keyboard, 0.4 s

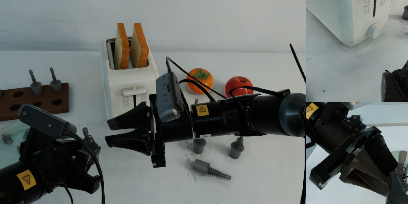R -57 330 281, -98 18 -4, -4 0 100, 29. L -108 372 275, 41 50 76, 88 0 -47, 25. Camera 507, 1 68 73, 100 -2 0

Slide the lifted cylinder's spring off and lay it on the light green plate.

R> a16 f6 s1 k1 L> x25
